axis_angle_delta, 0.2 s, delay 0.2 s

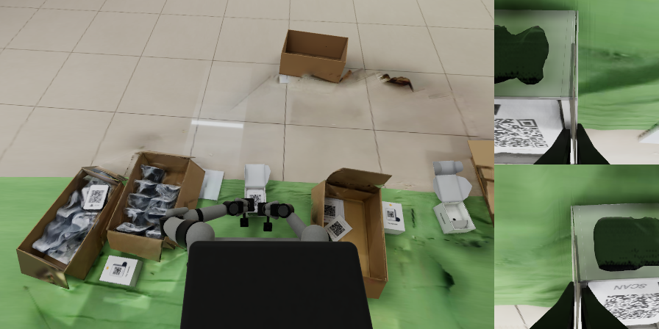R 372 -54 79, 37 6 -93, -2 100 5, 5. L 396 59 82, 43 0 -90, -1 100 -1, 4. Camera -112 16 1408, 49 2 -87, 2 -100 -1

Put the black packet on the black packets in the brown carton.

right gripper: 0.0
left position: 1.4 0.8 -0.2; rotation: -0.55 0.84 0.02 6.8; gripper: 2.9
